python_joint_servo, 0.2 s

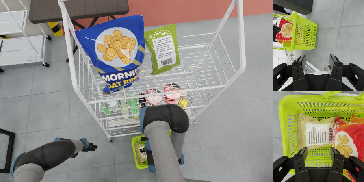R joints -181 30 86 -207 -90 -6, 294 -118 252, 0 0 -100, 9 -100 0, 50. L joints -165 43 35 -130 -138 210, 374 301 200, -20 -82 -53, -15 56 -81, 50. Camera 152 1 1651, 42 -7 -91, -15 -99 1
right.servo_j([-3.158, 0.526, 1.509, -3.609, -1.570, -0.100])
right.gripper.move(0.050)
left.servo_j([-2.877, 0.751, 0.605, -2.272, -2.413, 3.661])
left.gripper.move(0.050)

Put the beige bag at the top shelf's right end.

right.servo_j([-3.120, 0.541, 1.469, -3.583, -1.570, -0.061])
